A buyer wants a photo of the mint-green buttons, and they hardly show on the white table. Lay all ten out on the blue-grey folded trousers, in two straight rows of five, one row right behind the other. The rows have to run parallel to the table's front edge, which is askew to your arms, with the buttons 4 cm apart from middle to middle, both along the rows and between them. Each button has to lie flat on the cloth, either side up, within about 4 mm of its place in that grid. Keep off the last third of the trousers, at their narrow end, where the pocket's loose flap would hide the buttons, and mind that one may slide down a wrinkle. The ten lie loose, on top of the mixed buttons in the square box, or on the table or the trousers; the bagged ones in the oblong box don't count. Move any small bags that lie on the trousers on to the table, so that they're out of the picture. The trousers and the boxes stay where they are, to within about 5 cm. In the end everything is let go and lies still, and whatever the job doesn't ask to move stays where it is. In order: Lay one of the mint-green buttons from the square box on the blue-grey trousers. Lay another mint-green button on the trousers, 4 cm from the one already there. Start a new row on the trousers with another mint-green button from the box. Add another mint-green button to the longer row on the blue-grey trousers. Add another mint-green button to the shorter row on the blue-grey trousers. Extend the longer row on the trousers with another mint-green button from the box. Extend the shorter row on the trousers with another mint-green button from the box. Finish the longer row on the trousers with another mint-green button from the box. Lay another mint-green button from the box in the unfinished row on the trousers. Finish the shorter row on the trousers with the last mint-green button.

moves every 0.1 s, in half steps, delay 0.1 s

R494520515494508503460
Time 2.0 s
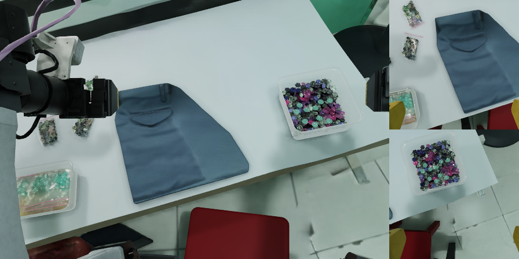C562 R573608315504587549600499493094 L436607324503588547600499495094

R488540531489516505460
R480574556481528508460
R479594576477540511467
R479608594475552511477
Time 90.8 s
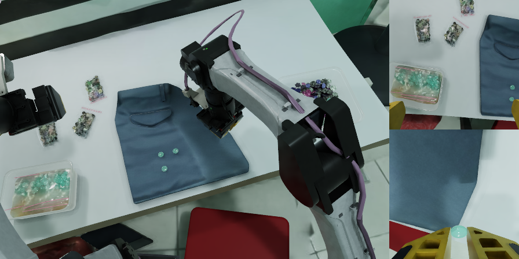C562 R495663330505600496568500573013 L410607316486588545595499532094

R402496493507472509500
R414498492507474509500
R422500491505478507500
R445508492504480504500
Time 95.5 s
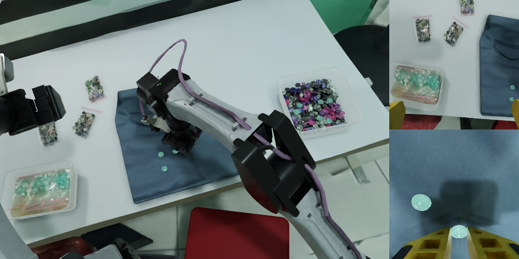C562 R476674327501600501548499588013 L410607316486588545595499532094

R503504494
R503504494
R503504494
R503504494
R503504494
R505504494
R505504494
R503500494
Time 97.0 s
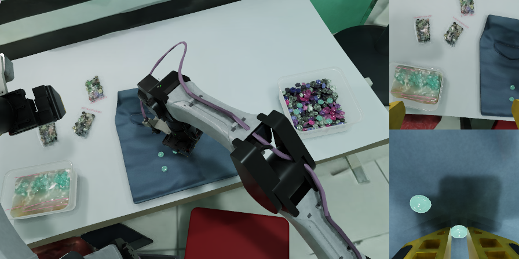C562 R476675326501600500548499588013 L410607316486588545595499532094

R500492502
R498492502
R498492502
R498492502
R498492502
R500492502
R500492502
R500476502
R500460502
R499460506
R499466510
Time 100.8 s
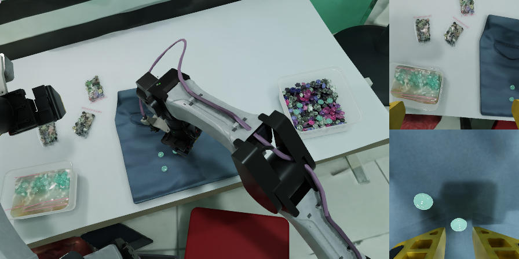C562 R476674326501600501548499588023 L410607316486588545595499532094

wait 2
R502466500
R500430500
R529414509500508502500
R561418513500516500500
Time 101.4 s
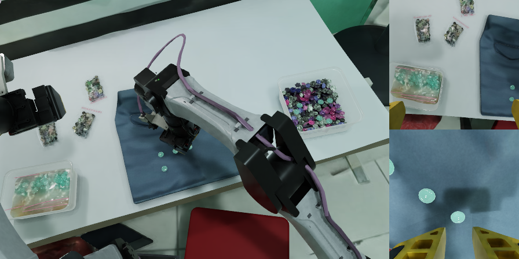C562 R474666328498600503548498588023 L410607316486588545595499532094

R619448513494526495500
R655460521495532493500
R668466527496536496500
R661468534500534498500
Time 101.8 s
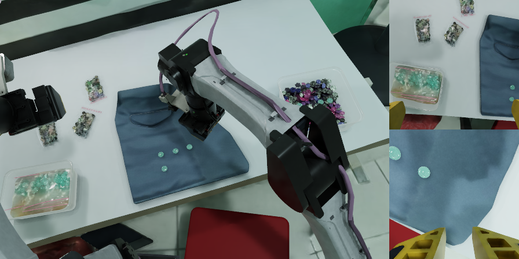C562 R496658331500600500562500578023 L410607316486588545595499532094

R655470535502530500500
R651472535502526500500
R649476535502526500500
R649476533500524500500
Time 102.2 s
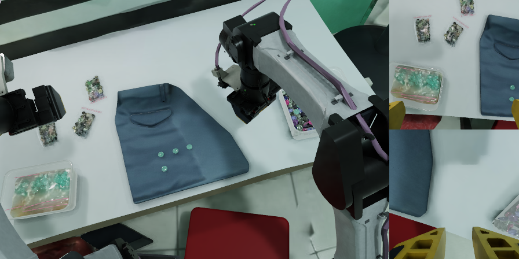C562 R522652338500600501577500563023 L410607316486588545595499532094

R642486528498522498500
R634494523498520498500
R621498520498516498500
R612502521500514498500
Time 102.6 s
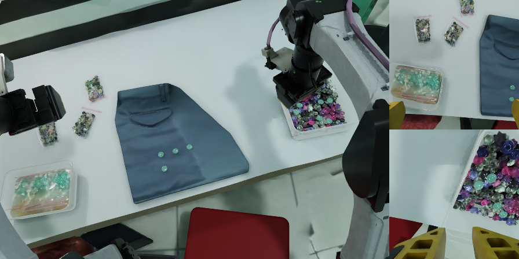C562 R543651342500600501586500551023 L410607316486588545595499532094

R591522516500512500500
R575546512498512500500
R544570505496508500500
R522586500
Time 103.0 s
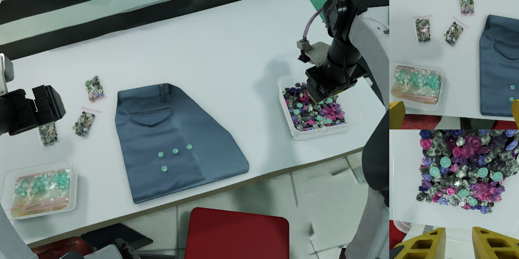C562 R559654343500600501592500540023 L410607316486588545595499532094

R508582501
R503572506
R503556510
R503546510506498499500
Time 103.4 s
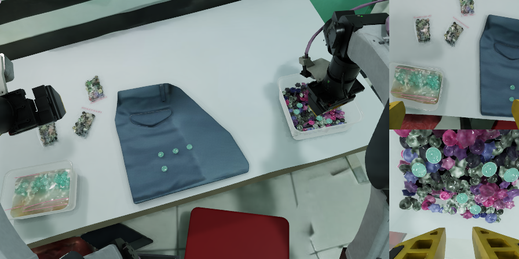C562 R560664341500600498592501539023 L410607316486588545595499532094

R501532510
R501520510
R501510510
R503508506
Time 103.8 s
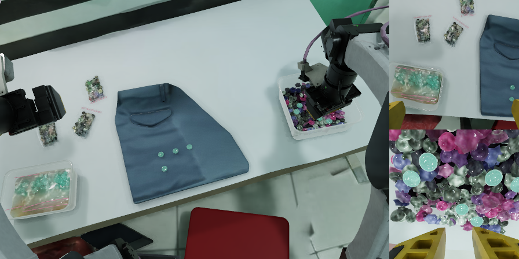C562 R560668342500600500592500539023 L410607316486588545595499532094

R502508502
R502508502
R500508500
R502508500
R502508500
R502508500
R502508500
R502508500
R502508500
R500508498
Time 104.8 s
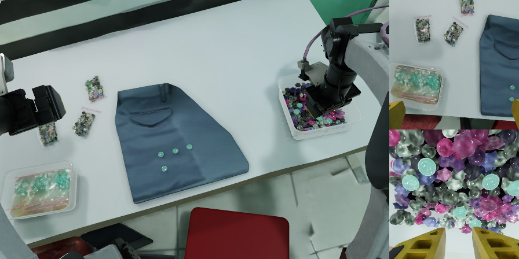C562 R560668343500600502592499540023 L410607316486588545595499532094

R500508498
R500508498
R502506498
R502506498
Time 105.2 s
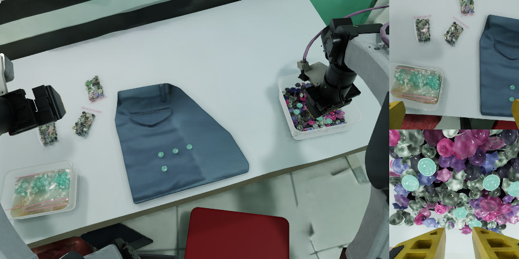C562 R560668342500600502592499540023 L410607316486588545595499532094

R502506498
R500506498
R500506498
R500504498
R502504498
R502504498
R502504498
R502518498
R504528498
R504530498
R504530500
R506528503
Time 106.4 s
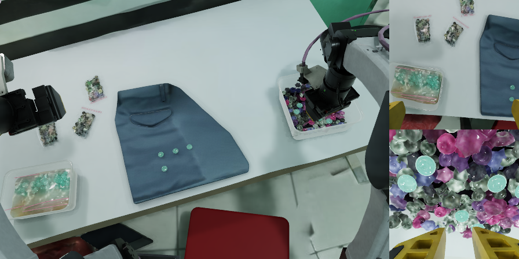C562 R560671342500600501591500541023 L410607316486588545595499532094

R506526503
R506526503
R506526503
R506526501
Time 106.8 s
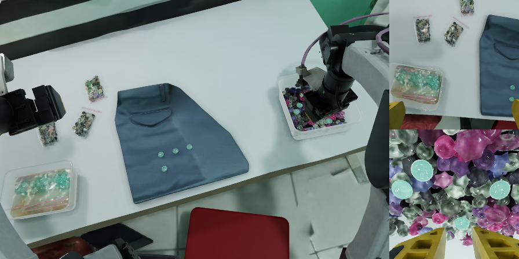C562 R560673342500600502591499541023 L410607316486588545595499532094

R506524499
R504522498
R504520498
R506518499
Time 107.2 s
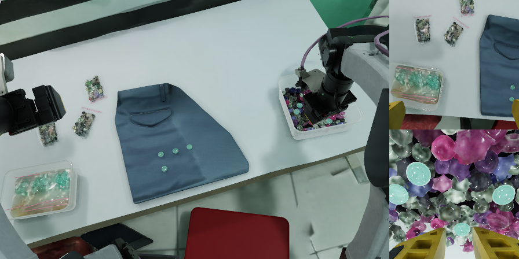C562 R560674342500600502591499541023 L410607316486588545595499532094

R504516498
R504516498
R504514496
R504514496
R504514496
R504514496
R504514496
R504512496
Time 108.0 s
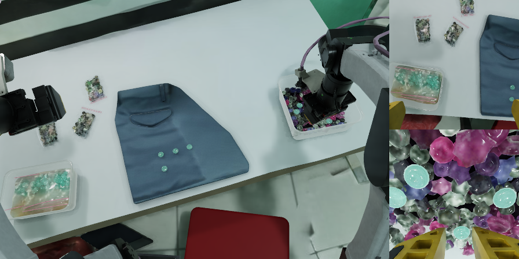C562 R560675342500600502591499541023 L410607316486588545595499532094

R504510498
R504508498
R504508498
R504508498
R504508498
R504508498
R504508498
R504508498
R504508498
R504506498498500500486
R502506498498500500486
